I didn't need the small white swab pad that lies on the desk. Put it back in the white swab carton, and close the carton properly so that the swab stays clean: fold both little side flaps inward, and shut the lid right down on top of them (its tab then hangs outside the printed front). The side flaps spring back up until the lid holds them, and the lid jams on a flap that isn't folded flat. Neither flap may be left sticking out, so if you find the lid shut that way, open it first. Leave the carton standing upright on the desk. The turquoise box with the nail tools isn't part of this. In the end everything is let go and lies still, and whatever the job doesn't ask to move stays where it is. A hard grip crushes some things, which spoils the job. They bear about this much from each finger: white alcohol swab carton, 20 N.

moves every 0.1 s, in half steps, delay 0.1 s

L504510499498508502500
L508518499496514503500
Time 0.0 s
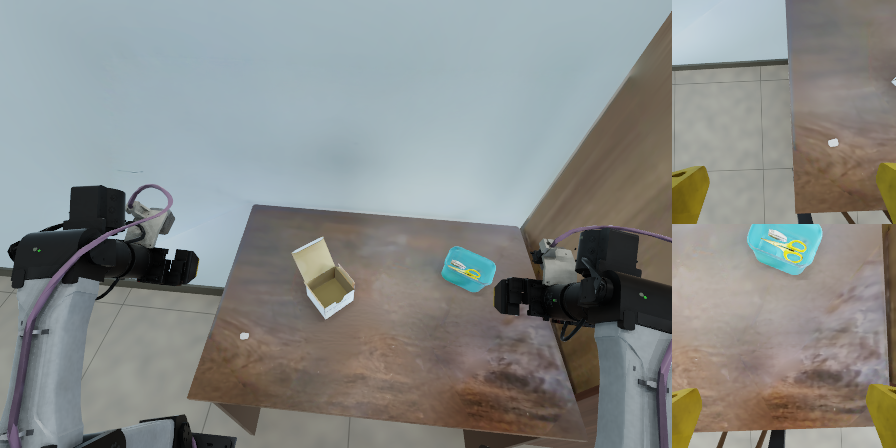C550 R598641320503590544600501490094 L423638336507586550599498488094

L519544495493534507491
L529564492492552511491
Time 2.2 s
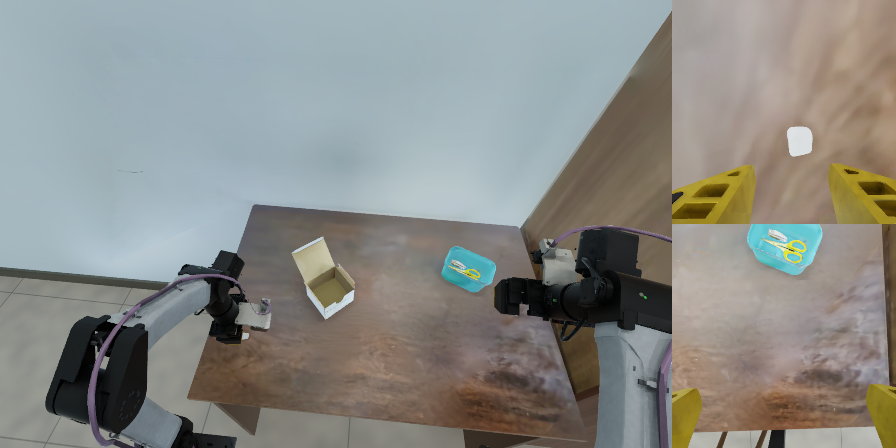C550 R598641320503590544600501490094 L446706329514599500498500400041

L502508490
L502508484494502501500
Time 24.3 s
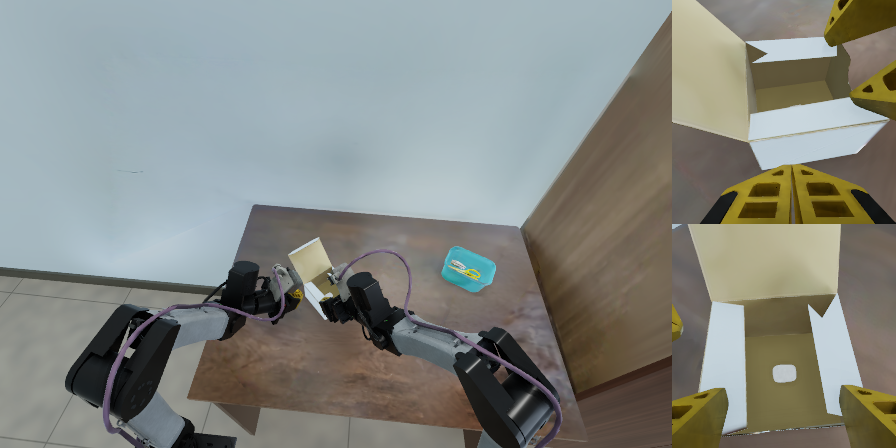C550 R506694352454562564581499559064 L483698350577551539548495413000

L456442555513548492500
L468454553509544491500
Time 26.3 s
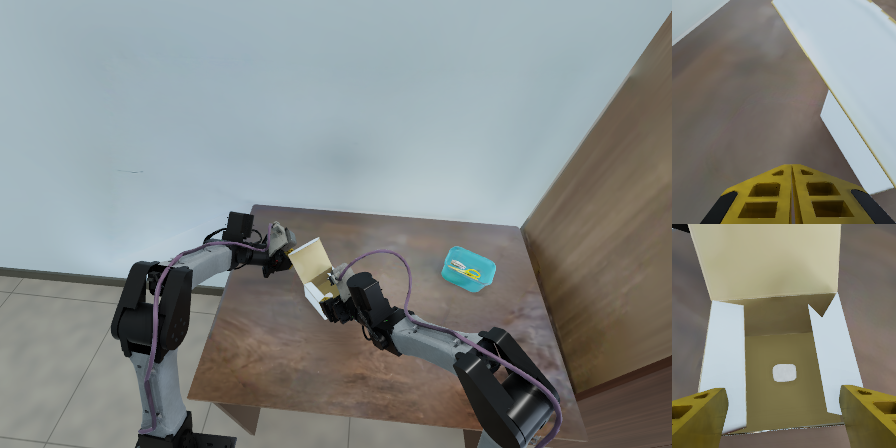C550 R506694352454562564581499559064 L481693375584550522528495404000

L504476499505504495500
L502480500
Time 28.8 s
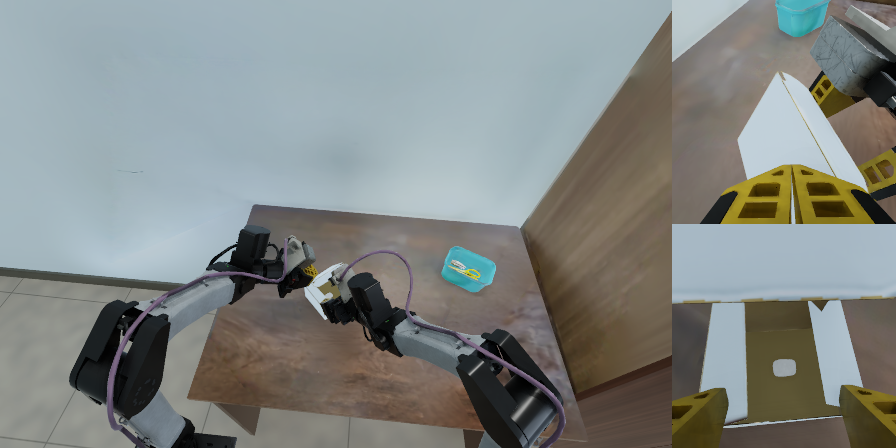C550 R507694350454563563581499559064 L495679354585547524528497404000

R548448440 L506514501502492502500
R546452441 L508518497502492502500
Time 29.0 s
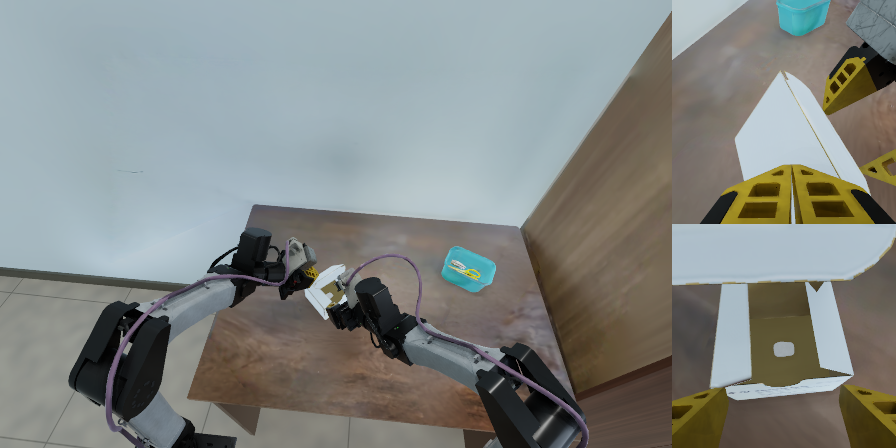C550 R511690345454562563581499559064 L495679354585547525529497404000

R542458445 L509522493502494500500
R532474459 L514534488502494500500
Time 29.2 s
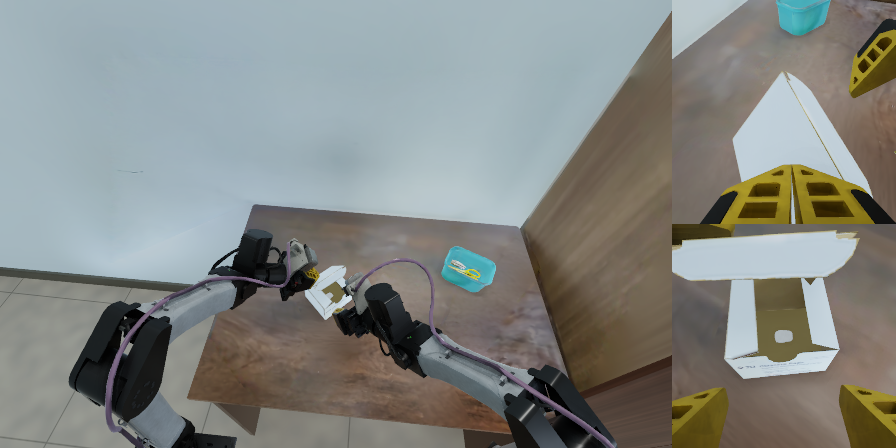C550 R515686340454561564581499559064 L496680353585547525530497405000

R524484470 L518542483502494500500
R512496486 L520550485502494502500
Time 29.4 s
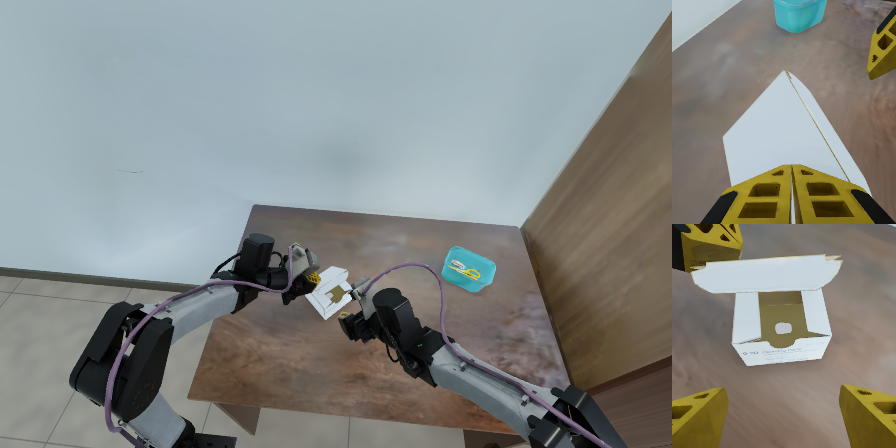C550 R517683336454561564581499559064 L497682351585547524529497404000

R505500495 L517556489502492502500
L512556498502492502500
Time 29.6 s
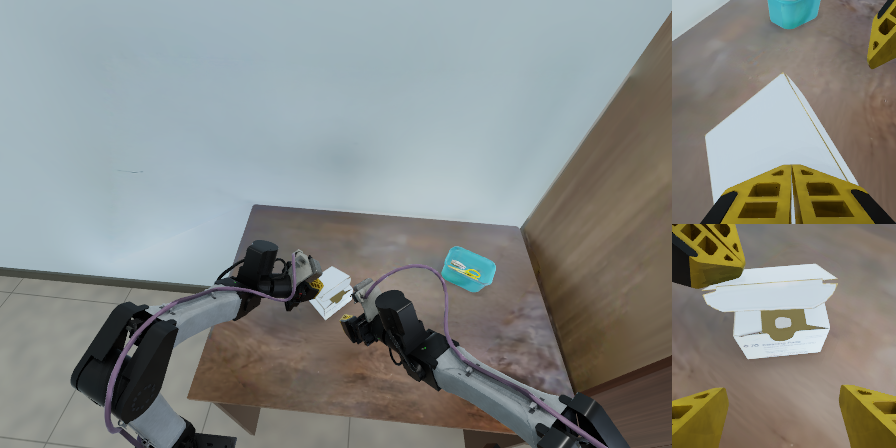C550 R518683335454562564581499559064 L499685348585547524529497404000

R500496502 L508562501500492502500
R501494504 L507562503500492502500
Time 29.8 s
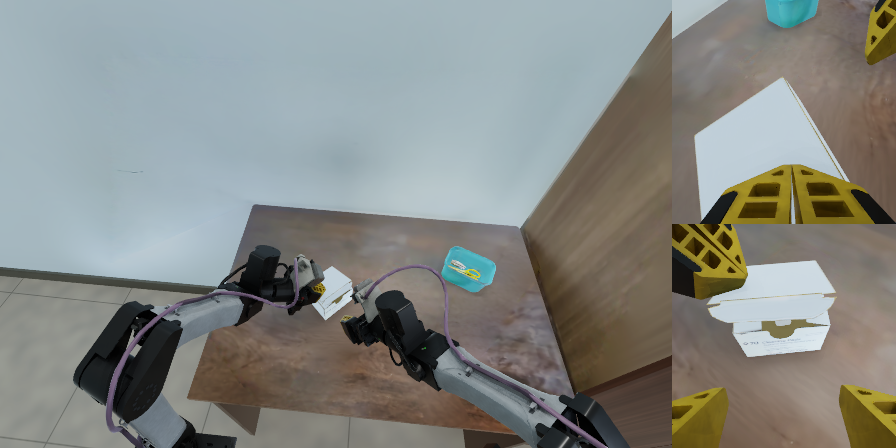C550 R519683335454562563581499559064 L500687347585546525529498404000

R501494504 L505556503500492502500
R498494502 L503548506500492502500
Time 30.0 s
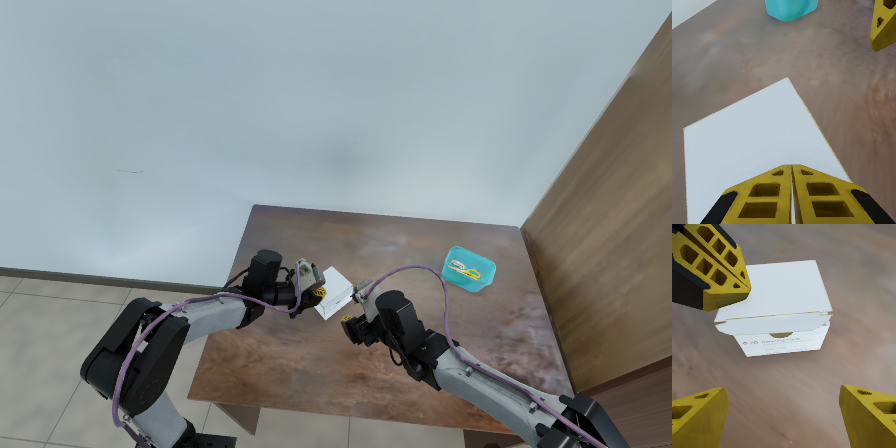C550 R519684335454562563581499559064 L500691347585546525529498404000

R498494502 L501544506500492502500
R496494501 L499542504498494502500
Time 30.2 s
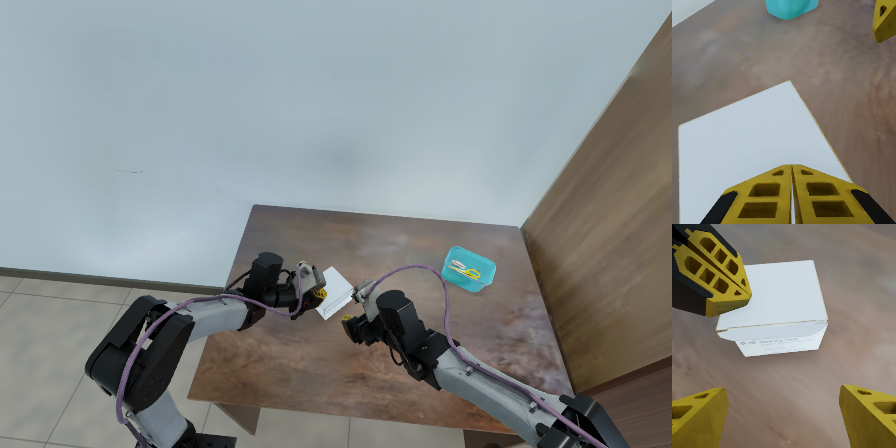C550 R519684335455562564581498559064 L501692347585546526530499404000

R496494501 L498540502496494503500
R496494501 L498536500496494503500
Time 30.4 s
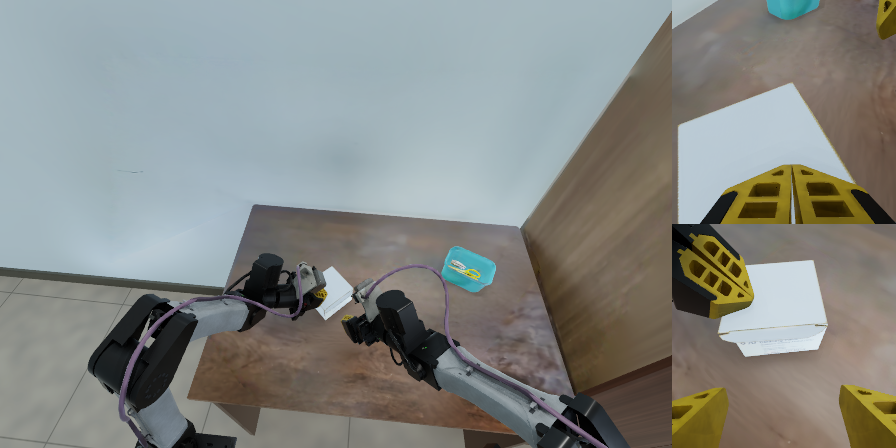C550 R519684335455562564581498559064 L501693348585545526530499405000

R498494500 L498534500494494503500
R498494502 L496534499495494505500
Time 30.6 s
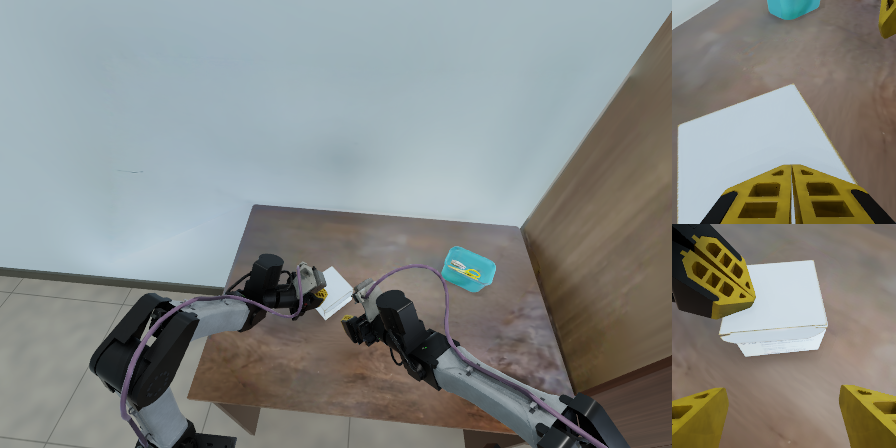C550 R519684335454562564581498559064 L501693348585545526530500405000

R498496502 L496534501495494505500
R498496502 L496534499495494505500
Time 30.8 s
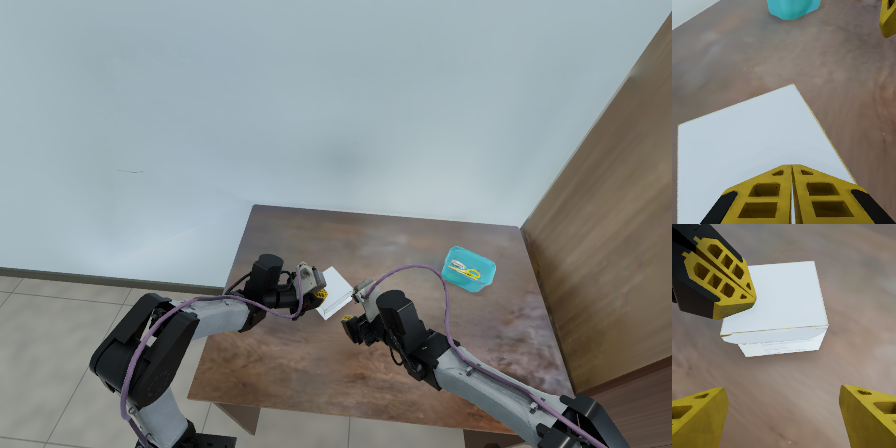C550 R519683335454562563580499559064 L501693348585545527530499405000

R498496502 L496530499495494505500
R498496502 L496522499496496503500
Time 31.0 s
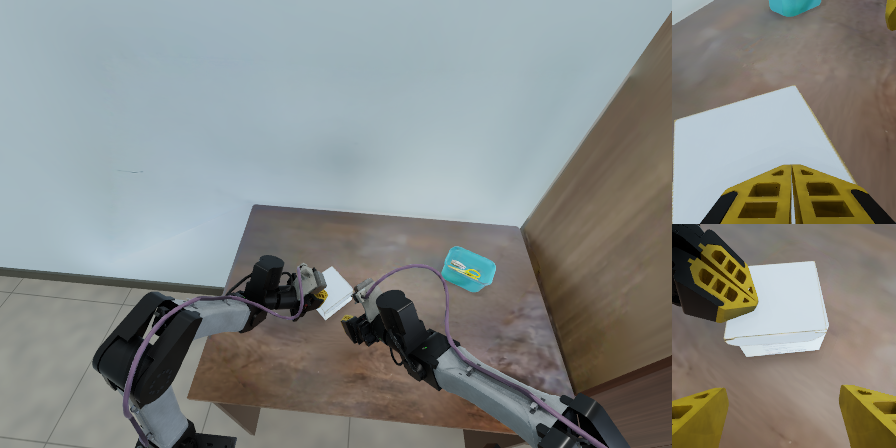C550 R519683335454562563580499560064 L501695348585545527531499405000

R498496502 L496516499
R498496502 L497516496494498503500
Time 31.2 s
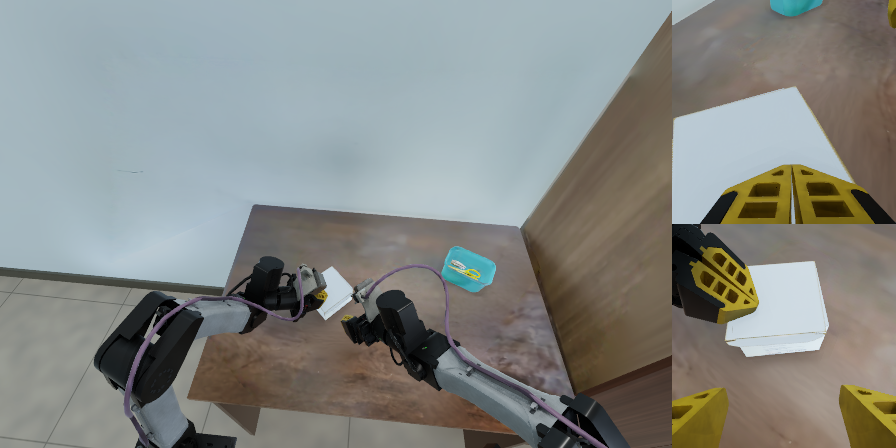C550 R519683335454562563580499560064 L501695348585544528531499405000

R498496502 L495516497495498505500
R498496502 L495516497495498505500
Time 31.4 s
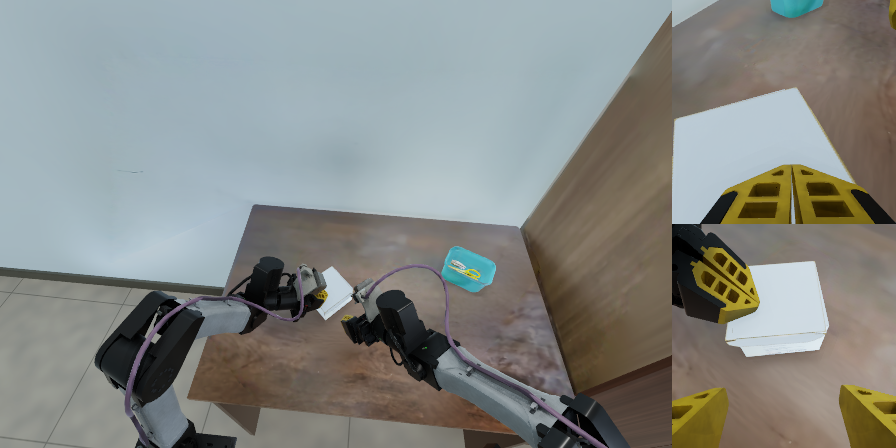C550 R519683335454562563580499560064 L501695348585544528531499405000

R498496502 L495516497495500505500
R498496502 L495514497495500505500
L495514497495500505500
L495514497495498505500
L495514497495498505500
L495514497495500505500
L495514497495500505500
L497498496497500505500
L498484498
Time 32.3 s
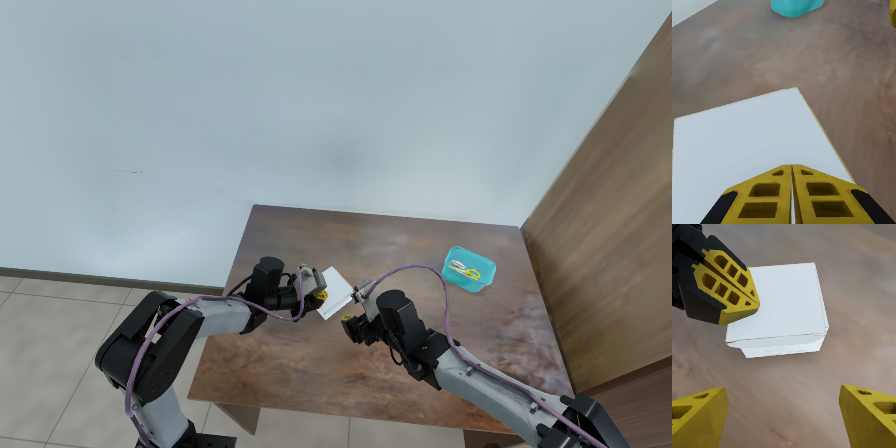C550 R519683335454562564580499560064 L501695348585544528531499405000

L477460483
L459436468
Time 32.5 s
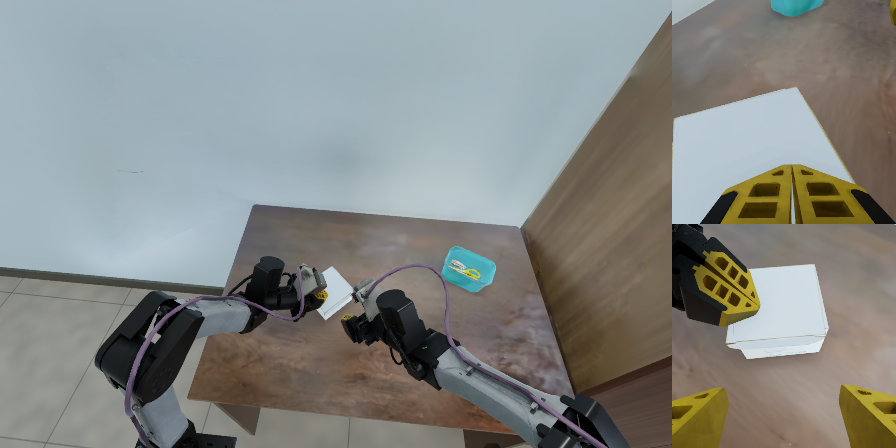C550 R519683335454562564580499560064 L501695348585545528532498405000

L433420447
L422406439506502497500
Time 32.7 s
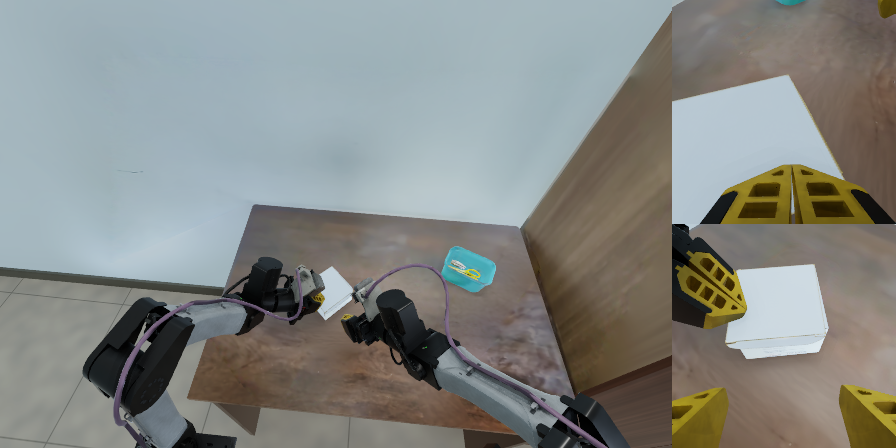C550 R519683335454562564580499560064 L498694344583550526533495406000

L434410451509504493500
L455424458509508491500
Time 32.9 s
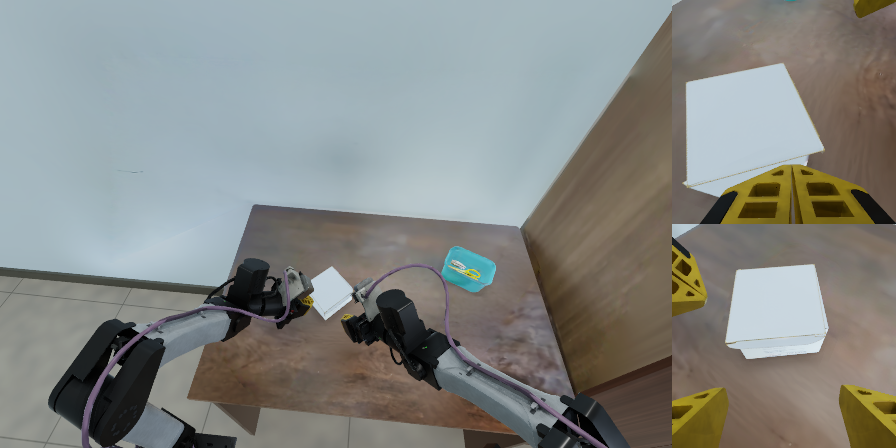C550 R519683335454562564580499560064 L490689340581551529536496407000

L484448472509512491500
L497462480509512491500
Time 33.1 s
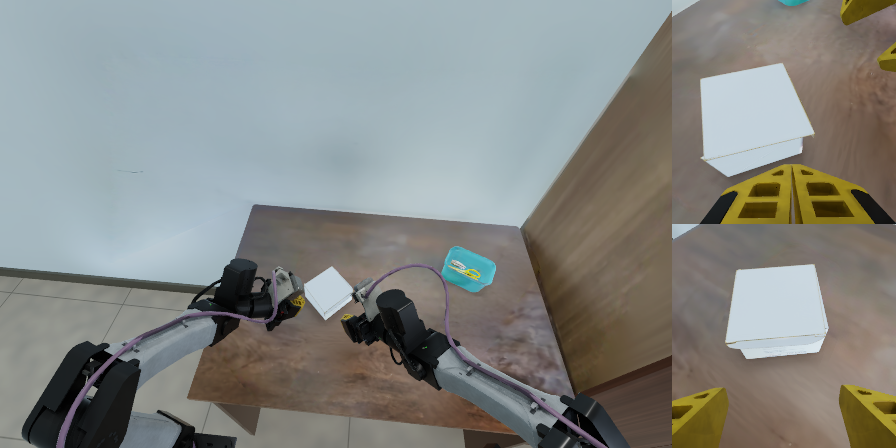C550 R519683335454562564580499560064 L487686338581551529536496407000

L504460489510510488500
L508454497514510488500
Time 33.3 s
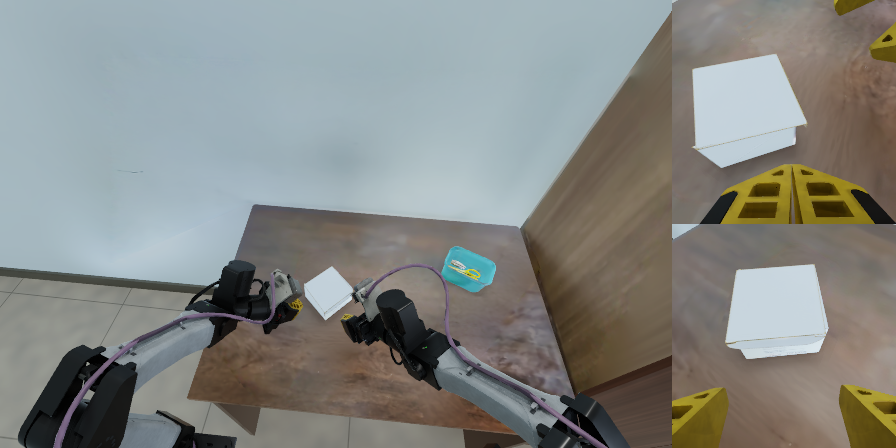C550 R519683335454562564580499560064 L486687336580553527536494407000

L508450501514508488500
L508448501516508487500
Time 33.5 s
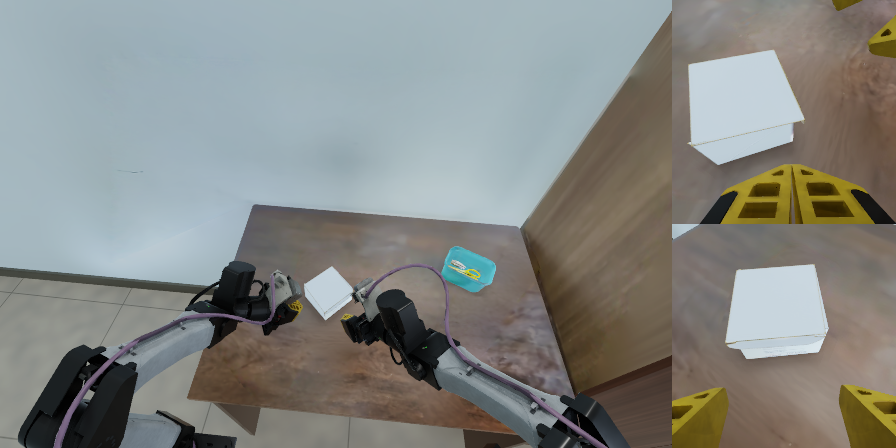C550 R519683335454562564580499560064 L486687336580553527535493407000

L507452503514508488500
L507462505513506490500
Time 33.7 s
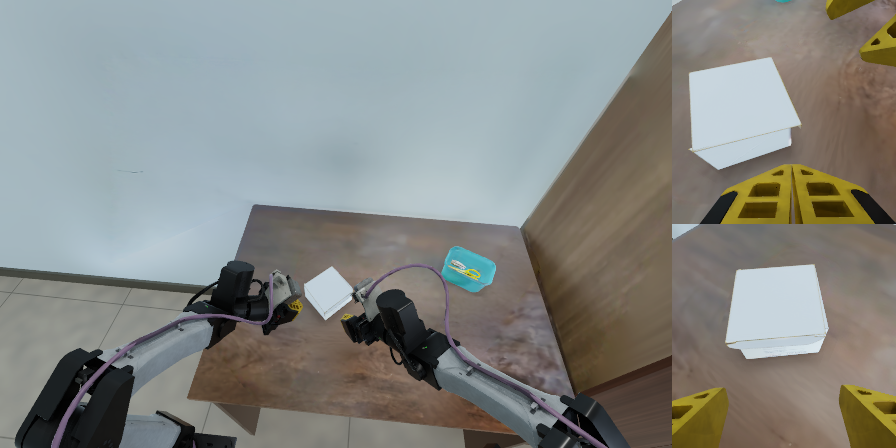C550 R519683335454562564580499560064 L486685335582551526534495406000

L505476507509504495500
L505484507506502497500
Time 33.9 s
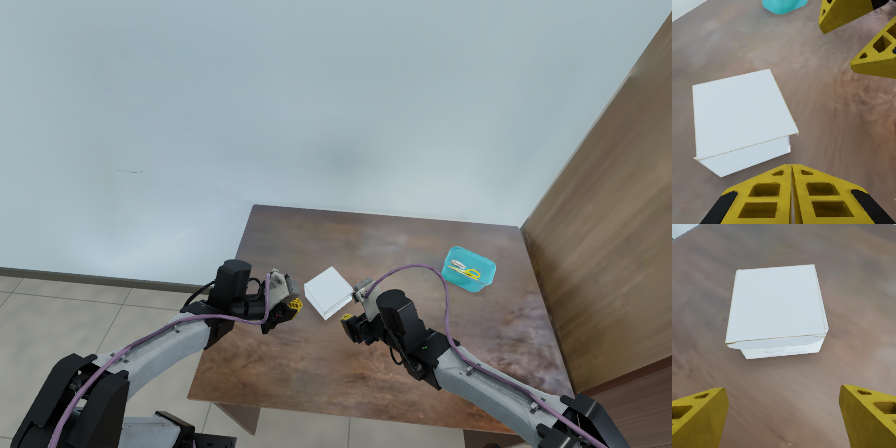C550 R519683335454562564580499560064 L486683335584548526532496405000

L503488508
L503490506
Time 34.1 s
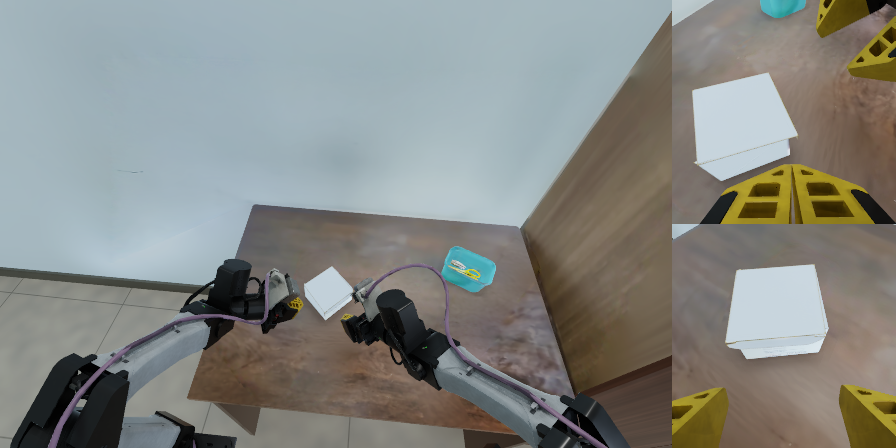C550 R519683335454562564580499560064 L486682335584548526531497405000

L501496504
hold
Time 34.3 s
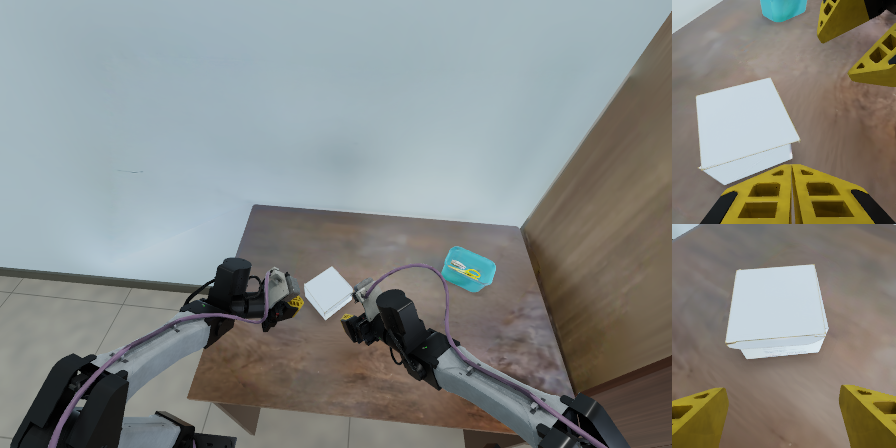C550 R519683335454562564580499560064 L487681336584547526531497405000

hold
L500500502500498500540
L500500502500498500540
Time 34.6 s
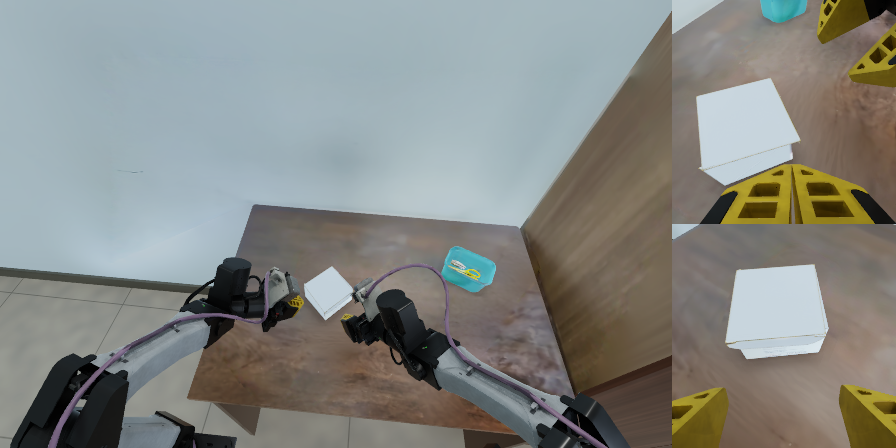C550 R519683335454562564580499560064 L487681336584547526531498405007

L500500502500498500540
L500502500500498500540
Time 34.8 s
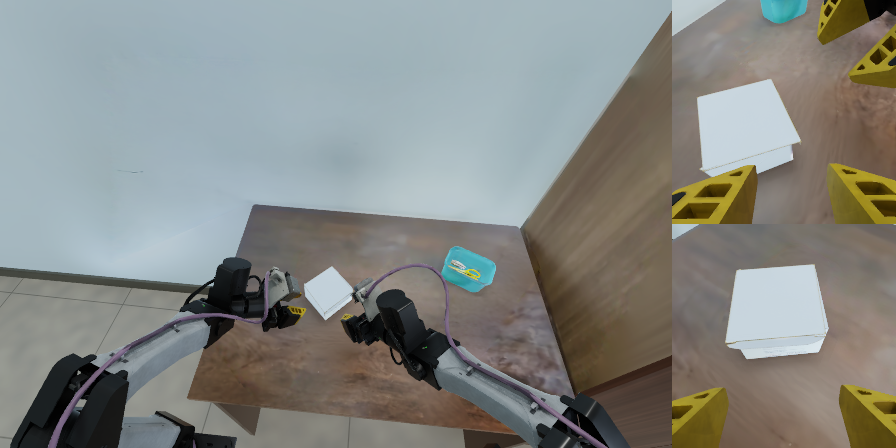C550 R519683335454562564580499560064 L487681336584546527531498405042

L498502500500498500540
L498502500498498500529
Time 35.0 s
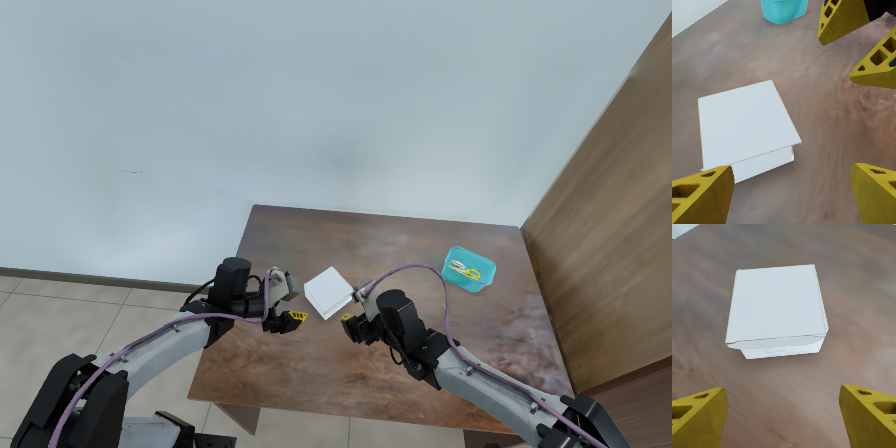C550 R519683335454562564580499560064 L487681336585546527531498405073

L498504500498498500513
L498506498498498502505
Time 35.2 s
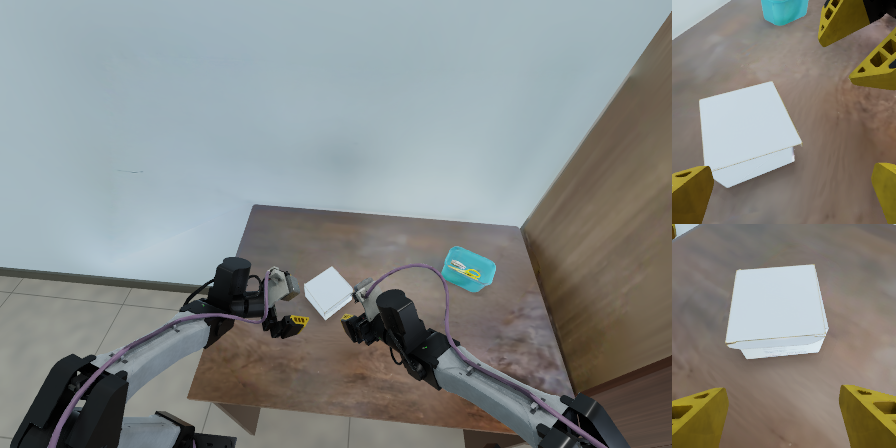C550 R519683335454562564580499560064 L487680336585546527531498405091

L498504498
L498504498
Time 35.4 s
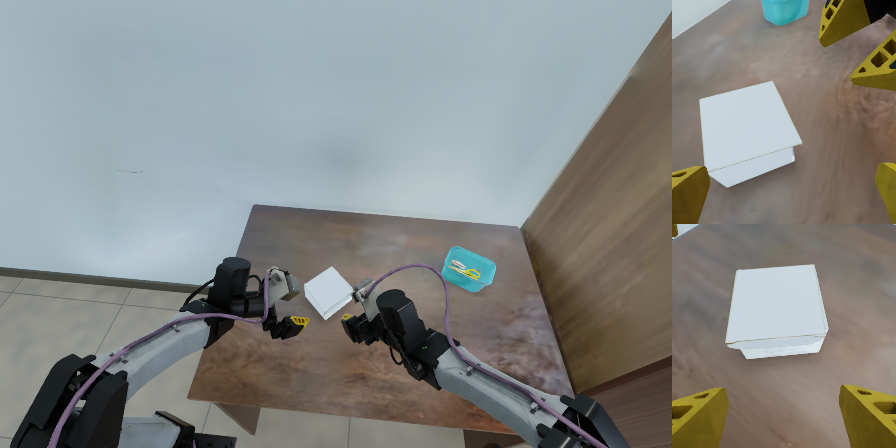C550 R519683335454562564580499560064 L487680336584546527532498405094

L498506498
L498506498
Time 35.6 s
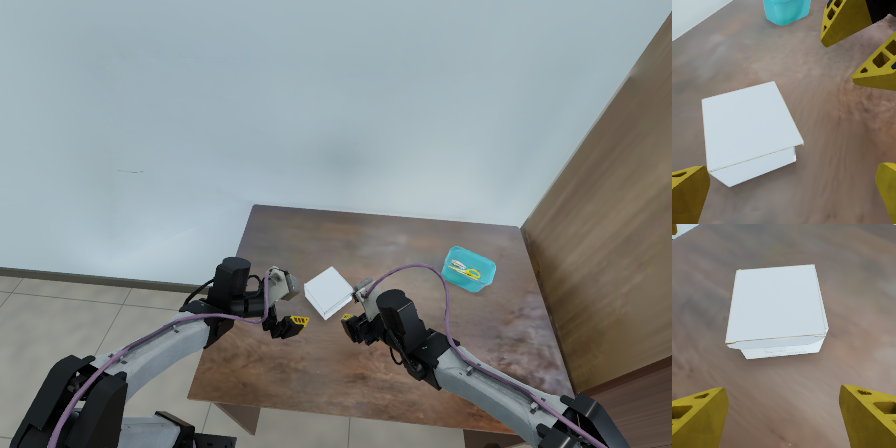C550 R519683335454562564580499560064 L487680336584546528532499405094

L499506496
L499506496
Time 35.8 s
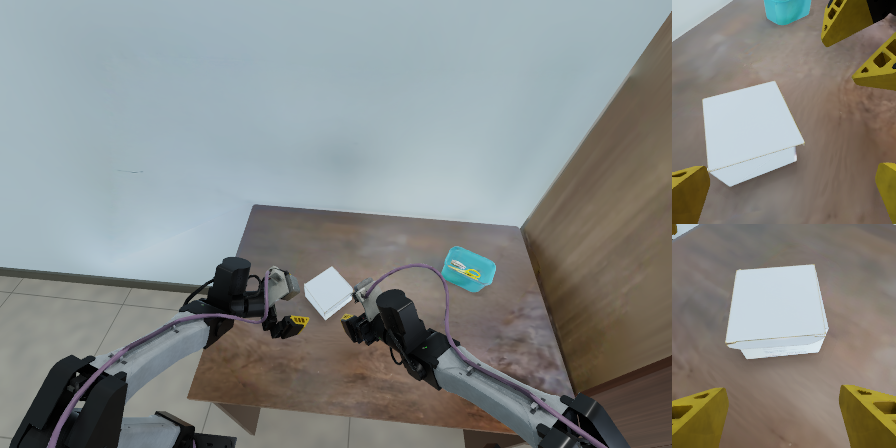C550 R519683335454562564580499560064 L487680336584546528532499405094

L499506496
L498506498
L499506496
L499504496
L500504498
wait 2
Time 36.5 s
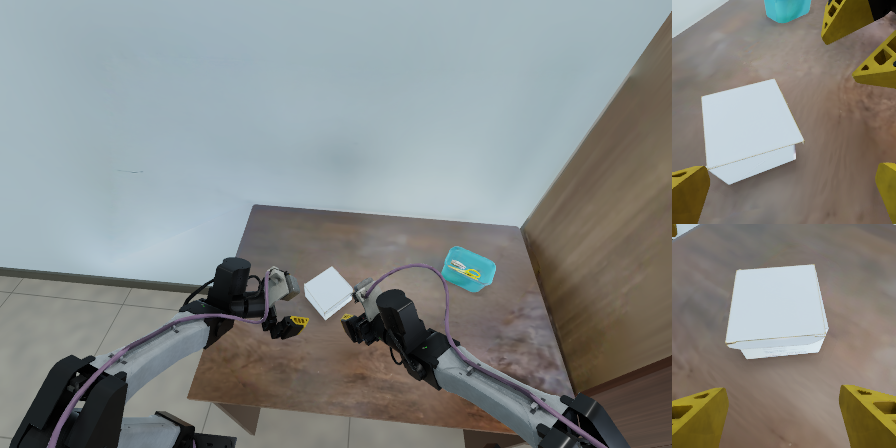C550 R519683335454562564580499560064 L486681336584547528532498405094

hold
hold
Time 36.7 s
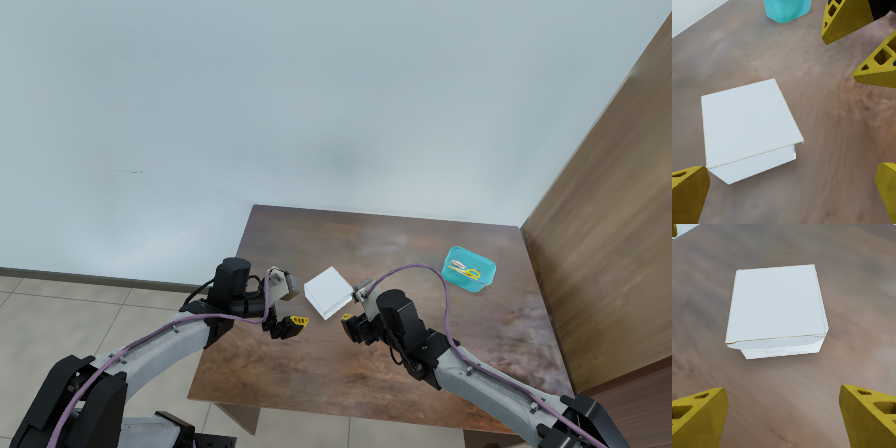C550 R519683335454562564580499560064 L486681336584547528532498405094

hold
hold
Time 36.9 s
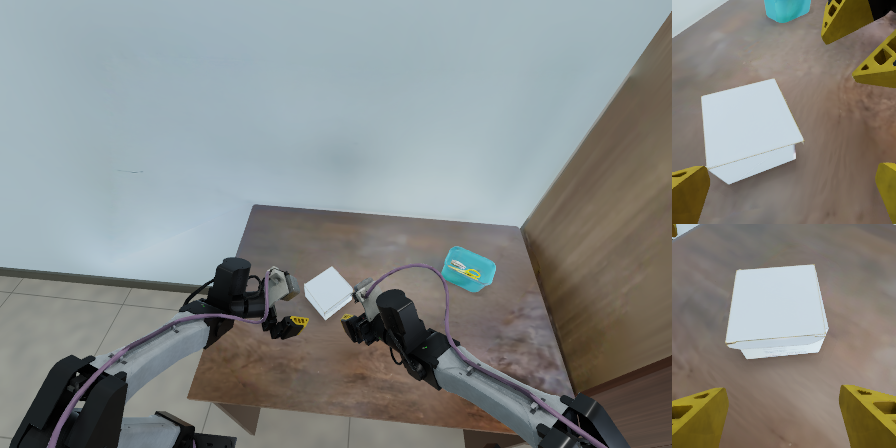C550 R519683335454562564580499560064 L486681336584547528532498405094

hold
hold
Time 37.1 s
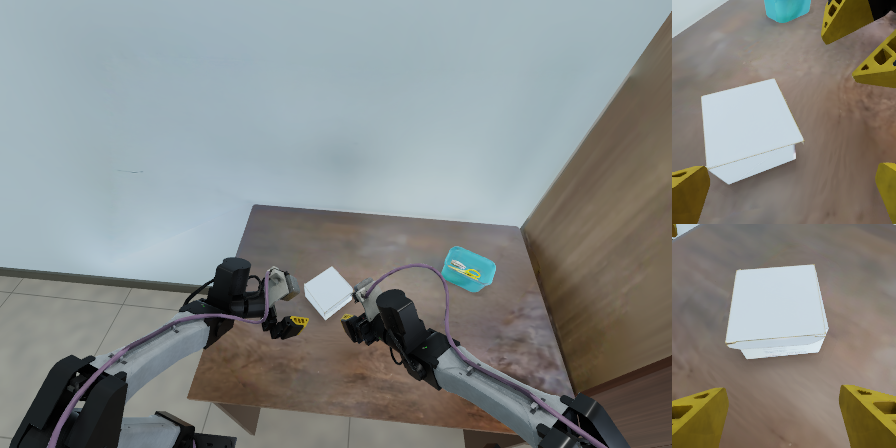C550 R519683335454562564580499560064 L486681336584547528532498405094

hold
hold
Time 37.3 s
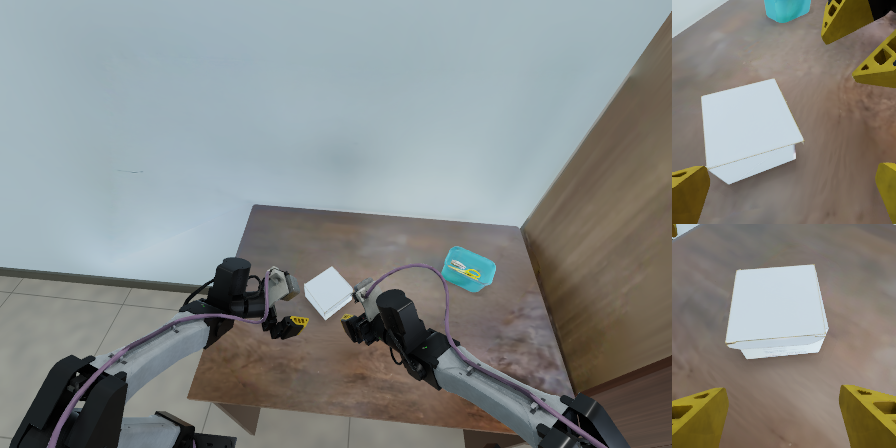C550 R519683335454562564580499560064 L486681336584547528532498405094

hold
hold
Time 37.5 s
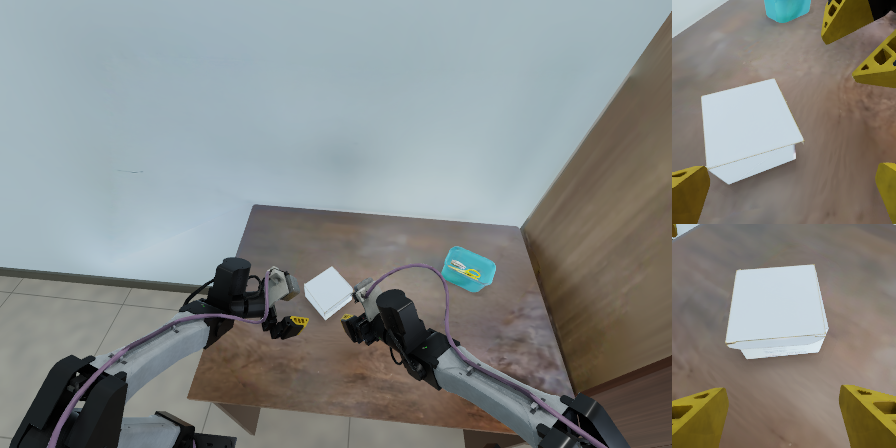C550 R519683335454562564580499560064 L486681336584547528532498405094

hold
hold
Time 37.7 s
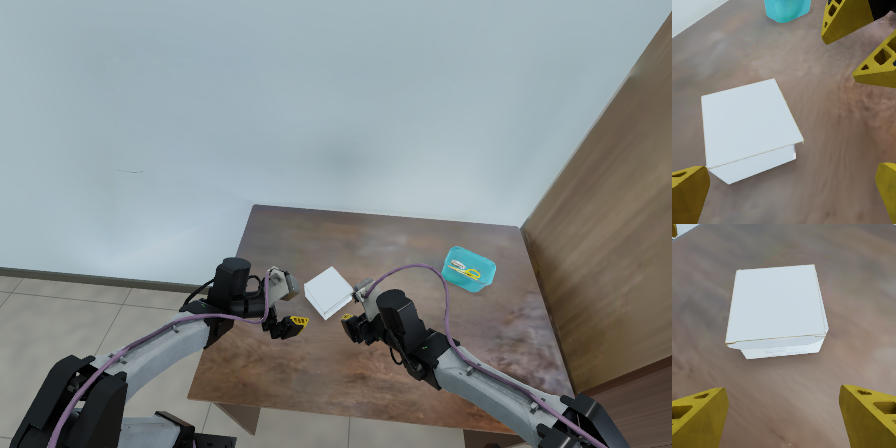C550 R519683335454562564580499560064 L486681336584547528532498405094

done
